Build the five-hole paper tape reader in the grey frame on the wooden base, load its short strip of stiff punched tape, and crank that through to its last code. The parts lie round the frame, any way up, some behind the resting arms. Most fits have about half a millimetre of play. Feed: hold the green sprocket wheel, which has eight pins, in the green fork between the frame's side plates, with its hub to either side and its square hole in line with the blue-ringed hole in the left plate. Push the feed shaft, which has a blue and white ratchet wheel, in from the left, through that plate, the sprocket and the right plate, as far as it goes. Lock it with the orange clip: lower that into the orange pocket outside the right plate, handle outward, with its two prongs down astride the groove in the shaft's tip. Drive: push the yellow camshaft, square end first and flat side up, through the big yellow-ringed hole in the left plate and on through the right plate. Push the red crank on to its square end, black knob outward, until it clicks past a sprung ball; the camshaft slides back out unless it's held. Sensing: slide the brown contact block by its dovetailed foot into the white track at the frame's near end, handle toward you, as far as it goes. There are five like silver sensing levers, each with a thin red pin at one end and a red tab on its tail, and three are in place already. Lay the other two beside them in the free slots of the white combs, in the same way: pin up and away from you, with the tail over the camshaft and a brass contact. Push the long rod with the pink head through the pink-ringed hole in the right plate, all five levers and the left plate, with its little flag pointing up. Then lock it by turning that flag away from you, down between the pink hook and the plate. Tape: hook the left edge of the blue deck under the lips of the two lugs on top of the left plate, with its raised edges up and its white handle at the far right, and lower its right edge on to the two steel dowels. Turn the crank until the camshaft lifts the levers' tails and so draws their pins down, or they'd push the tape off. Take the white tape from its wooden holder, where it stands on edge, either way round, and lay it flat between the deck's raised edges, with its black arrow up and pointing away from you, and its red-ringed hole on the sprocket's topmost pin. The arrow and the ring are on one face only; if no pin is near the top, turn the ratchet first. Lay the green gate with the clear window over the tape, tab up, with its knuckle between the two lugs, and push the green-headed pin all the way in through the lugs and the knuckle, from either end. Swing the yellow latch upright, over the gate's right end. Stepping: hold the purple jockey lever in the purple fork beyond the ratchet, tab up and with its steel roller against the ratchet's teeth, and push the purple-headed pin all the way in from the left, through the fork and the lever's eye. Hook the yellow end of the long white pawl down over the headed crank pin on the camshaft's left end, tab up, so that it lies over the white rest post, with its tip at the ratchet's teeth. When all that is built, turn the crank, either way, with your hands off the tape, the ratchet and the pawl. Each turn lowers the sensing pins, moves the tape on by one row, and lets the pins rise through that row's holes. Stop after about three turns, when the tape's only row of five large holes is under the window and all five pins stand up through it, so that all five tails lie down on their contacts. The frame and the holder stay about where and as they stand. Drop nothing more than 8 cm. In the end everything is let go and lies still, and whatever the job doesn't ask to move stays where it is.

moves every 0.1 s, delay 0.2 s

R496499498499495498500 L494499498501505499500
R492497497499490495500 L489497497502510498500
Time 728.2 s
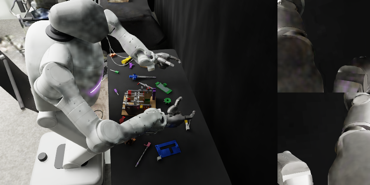C546 R565719435552496585431439539093e467676361 L562714515572520433556541572094e452656553

R492497495499489495500 L488496498502511498500
R492497495498489496500 L488496498503511499500
R492497494498490495500 L488497498503511499500
R491498494498490495500 L488496498502511499500e492498508
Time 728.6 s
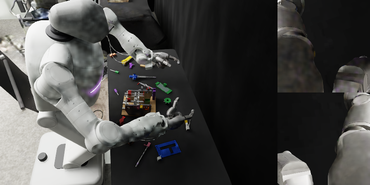C546 R561718433536495593421445528093e467675358 L556713514560521423568537563094e450654556

R494499497499493498500 L492498499502507499500e492502506
R495498497499493498500 L491500500502506500500
R491497496498490496500 L488498497503510500500
R491497494497490496500e496500495 L487497498503510499500
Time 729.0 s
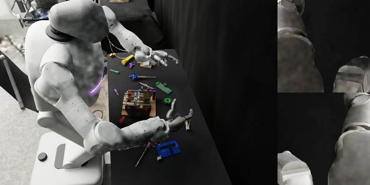C546 R558717432523495597416449518093e466673356 L552712512550523416576535555094e448653558

R495499496498493498500e496502497 L492498499502506499500
R494500496498493498500 L492498499503507500500
R491498496497491497500 L488497497504510500500
R491497494497490497500 L488496497504510500500e493498506
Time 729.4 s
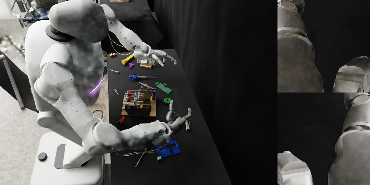C546 R555716430510498599412454508093e465672355 L547712511538526411583533546094e446651560

R494498496498493498500 L492497498502507500500e493501504
R494498497498493498500 L490500500503506501500
R491497496497490497500 L488498498504509500500
R492496494496490496500 L488497498504510500500
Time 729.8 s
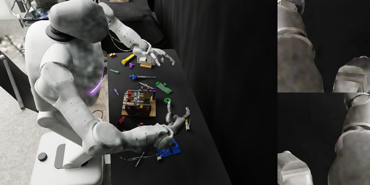C546 R552716428499501600410456499093e466671354 L543710510528530409587531537094e445649562

R495498496498493498500e498503499 L492498498503507500500
R494498497498493498500e497504499 L492497498504506500500
R490499497496491498500 L488498497505509501500
R491497496496490498500 L487497498505509501500e495497504
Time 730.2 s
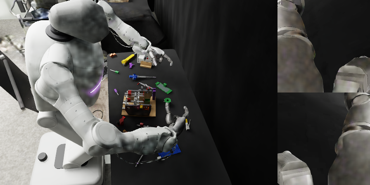C546 R548715426484507598409460488093e466670354 L538710509515536408592530527094e444647563

R494498496497493498500 L491498499504506500500e494500503
R494498497496494498500 L491500499504506501500
R491498496495491498500 L488498497505509501500
R491497495495490498500 L488496498506509501500
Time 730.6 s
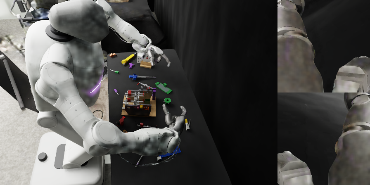C546 R544714425472513595410461479093e467668354 L533709508504542409594529518094e443645565

R494497497497494498500e498502499 L492497499504506501500
R494497497496494498500e497503499 L491498498504506501500
R490500495494492499500 L487498497506508501500
R491498495494491498500 L488497498506508501500
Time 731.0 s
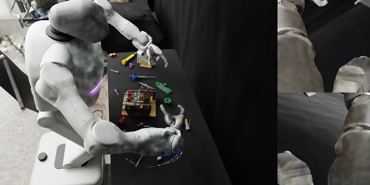C546 R540713423461521590412462470093e467667353 L528708507492548413595530509094e442642566

R494498496496493499500 L492498499504506501500
R494498496496494499500 L491498498505506501500
R491498496494492498500 L488497497507507501500
R491497495493492498500 L488497498507508501500e496496503
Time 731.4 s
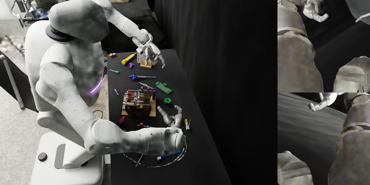C546 R537713421451528583416461463093e468665353 L523707505482555418595532501094e442639567

R494498496495494499500e498501498 L491498499505506501500e497500502
R494498496495494499500e498501499 L490499498505505501500
R491499496493493499500 L488498497507507501500
R491497495492493499500 L488497498507508502500
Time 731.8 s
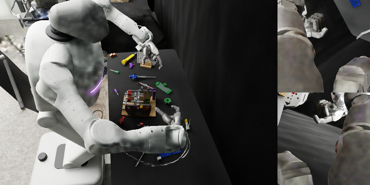C546 R533712420443536574419459458093e468663352 L519706504473562426594533494094e441637567

R494498496494495499500 L492498499505505501500
R494498497495494499500 L491498498506505501500
R492498497493493499500 L488498497508507501500
R492496498492493499500 L488497497508507501500
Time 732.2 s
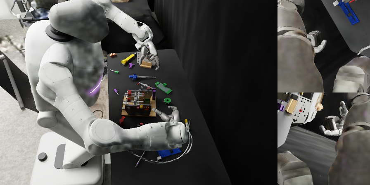C546 R530711418437544564423456454093e468661351 L514705503465568435592537488094e440634568

R494497498494494499500 L491497499505505501500
R493498498494494499500 L491497499506504501500
R490498499493493499500 L488498498508506501500
R490498499492493499500 L488497497508507501500
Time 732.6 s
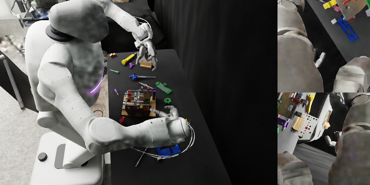C546 R526710417431551552427452451093e469658350 L509704502458573446590540484094e440632568

R493498499494495500500 L491498498506505501500
R493498498493496500500 L491498498506504501500
R490499496491495499500 L488498497508505501500
R490499495491494499500e502485497 L488497497509506501500
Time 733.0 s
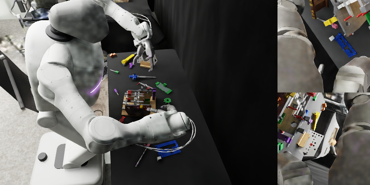C546 R522709417428557540431446451093e469655350 L504703501453577457588543481094e440630568

R493499497493496500500e504485499 L491498498507505501500
R494497495493497500500 L491498498506505500500
R491498492490496500500 L488497498508505500500
R492498491489496499500 L488497499509505501500
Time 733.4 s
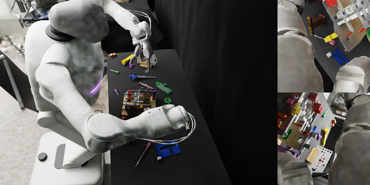C546 R518709415425561527435440453093e470651349 L499702499449581471586547479094e441628568

R494498494493498499500 L491498499507504501500
R494498494493498500500e501484498 L497499499503502500500
R492498492491498501500e503480499
R494496493491498499500
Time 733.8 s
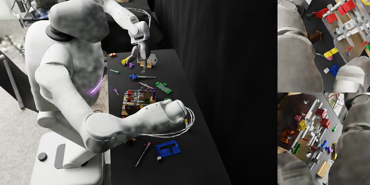C546 R514709411424563515437434459093e469648348 L495701499447582481584550479094e441626568

R494497494492498499500
R494498495492498500500
R494498496493498501500e503484502
R495497497494499500500
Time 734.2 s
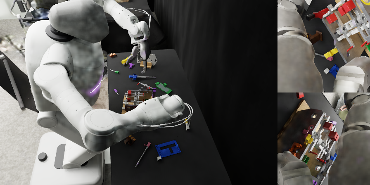C546 R511708408424565504438429466093e470642347 L495701499447582481584550479094e441626568

R496498497494499499500
R495499497495499500500
R496498498495499500500
R498498499496499500500e504485505
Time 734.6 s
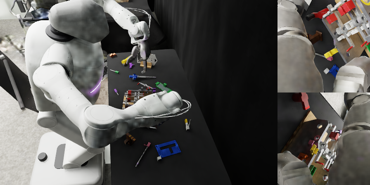C546 R509707407424565497439427471093e470637348 L495701499447582481584550479094e441626568

R498498499497499500500e503485505
R497498498497499500500
R498499498497500500500
R498499499497500500500
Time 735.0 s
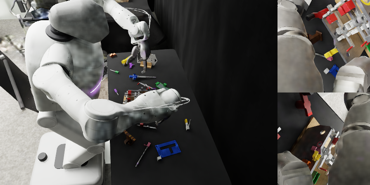C546 R508707406424564493439425475093e472632350 L495701499447582481584550479094e441626568

R497499498497499500500e503482507
R497499498497499500500e504478509
R499497499497500499500
R498499499497500500500
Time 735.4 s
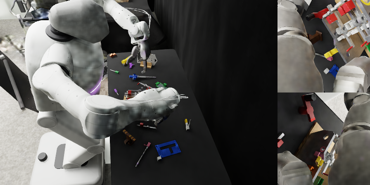C546 R506706406423563489440423478093e472628351 L495701499447582481584550479094e441626568

R498499498497499500500
R497499498497499500500e503481510 Le501495499
R497499498497500500500e504477513 Le501495499
R499498499497499500500
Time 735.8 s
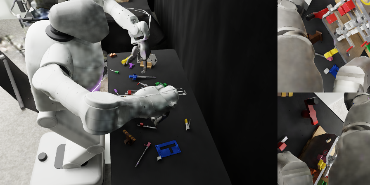C546 R505706405423562486440422481093e473624353 L495702499446583482584550479094e441626568

hold
hold
hold
hold
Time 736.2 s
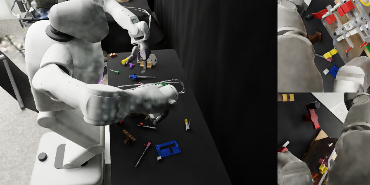C546 R504706405423562484440422482093e474620355 L495701499447583482584550479094e442625567

L505500502500500499500
L511499504501500497500
L513500505502501496500
L513500504502501497500
L514500504502501497500
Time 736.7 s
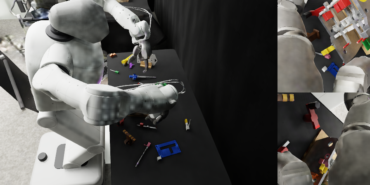C546 R504706405423562484440422482093e474620355 L499701500449584482586547479094e443625567

L514499505502501496500
L513499505502501496500
L511500504502500497500
L511502502502501497473
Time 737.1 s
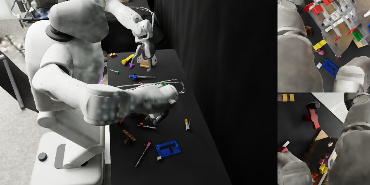C546 R504706405423562484440422482093e474620355 L505701502453587485588544479094e445625565

L513504501502502496473
L513505500502502496492
L512505501503503496500
L512505501503503496500
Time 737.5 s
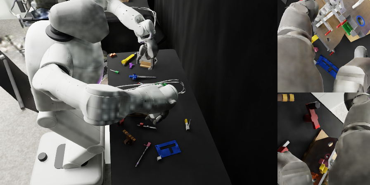C546 R504706405423562484440422482093e474620355 L510702503457589487589540479066e447625564

L513504501503502495500
L512504501502502496500
L512506500502503496500
L512508499503504495500
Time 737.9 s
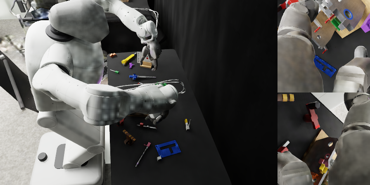C546 R504706405423562484440422482093e474620355 L516704503463593492591534477066e450625562

L511508499503504495500
L511507499503503495500
L511507499503503496500
L510507499502504496500
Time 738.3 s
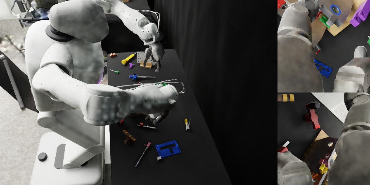C546 R504706405423562484440422482093e474620355 L520706502469595497592529474066e453626560

L509508498502504496500
L509509497503504496500
L510509496503505495500
L510509497502505495500
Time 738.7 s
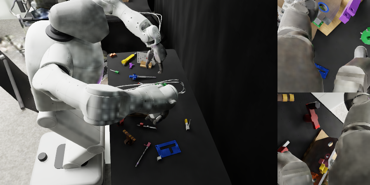C546 R504706405423562484440422482093e474620355 L525710501476597503592524469066e456627557

L509509497502505496500
L506506498502503497500
L506507497502504497500
L508510497502505496500
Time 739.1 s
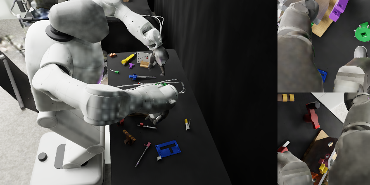C546 R504706405423562484440422482093e474620355 L529713500482598506591519464066e459628554

L508510495502505496500
L508510496502506496500
L508510495502506496500
L504507497502503497500
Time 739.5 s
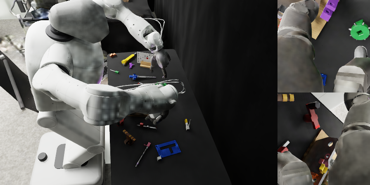C546 R504706405423562484440422482093e474620355 L533717498489599510589514457066e461630551

L504507497502504497500
L506510496502505496500
L506511494502506496500
L507511495502506496500
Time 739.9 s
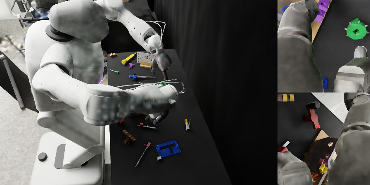C546 R504706405423562484440422482093e474620355 L535720497494599513587512453066e463632549

L507511495502506497500
L503507497501503498500
L503506496501503498500
L506510495502506497500
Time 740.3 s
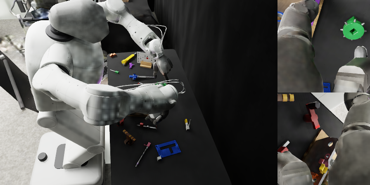C546 R504706405423562484440422482093e474620355 L537725494500599515584508446066e466634545

L505512493502507496500
L505511494502506496500
L506511495502506497500
L503508496501504498500
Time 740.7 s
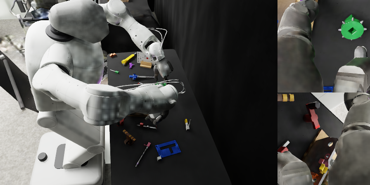C546 R504706405423562484440422482093e474620355 L540729492507598517579505439066e468636542

L502508495501504498500
L504510495501505497500
L504512493501506497500
L504512494502506497500
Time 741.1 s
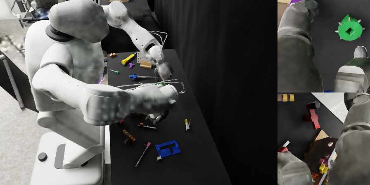C546 R504706405423562484440422482093e474620355 L542733490512598518575503434066e469639539

L503510494502505497500
L502509494501504498500
L502506497501503499500
L501505497501503499500
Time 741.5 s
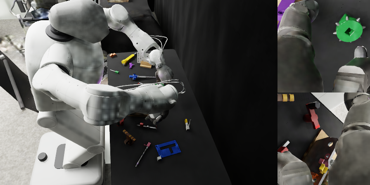C546 R504706405423562484440422482093e474620355 L543737487517597518570501429066e471641535

L501506496501503498500
L501507496501503499500
L501506496501503499500
L500505496501503499500
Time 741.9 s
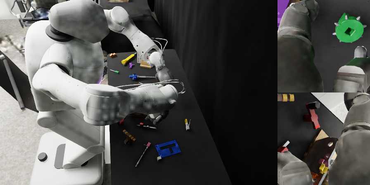C546 R504706405423562484440422482093e474620355 L544739486519596519567501426066e471643533

L501505497500502499500
L501505497500502499500
L500504498
L500504498501502499500
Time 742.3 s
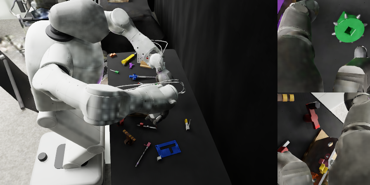C546 R504706405423562484440422482093e474620355 L544741484521596518565500424066e472645531

L500504498
L500503498501502499500
L501503499
L501503498
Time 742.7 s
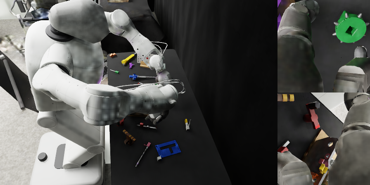C546 R504706405423562484440422482093e474620355 L544743483522596518563500422066e472646530

L500503498500502499500
L500503498
L501504499501501499500
L501504498501502499500
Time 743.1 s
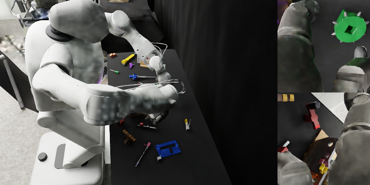C546 R504706405423562484440422482093e474620355 L545744483524596518562499421066e472647529

L500503498
L500503498
L500502500
hold
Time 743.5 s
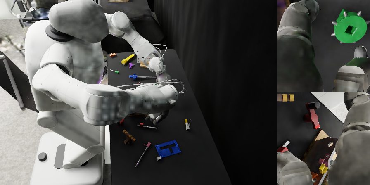C546 R504706405423562484440422482093e474620355 L545745482525595518561499420066e472647528

hold
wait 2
L502503497502501497500
L504506494504501495500
L504507492504500496500
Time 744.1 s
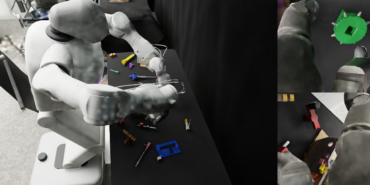C546 R504706405423562484440422482093e474620355 L546746482527594519560499420066e473648526

L504506494504500496500
L503505495503501496500
L502503496502500498500
L502503497502500497500
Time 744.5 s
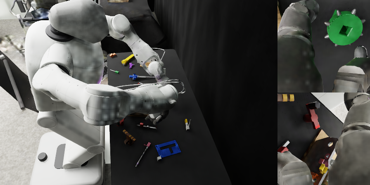C546 R504706405423562484440422482093e474620355 L547748479533591524559500419066e473649523

L502504497502500496500
L502505496502500497500
L502504496502500497500
L502503497502500497500
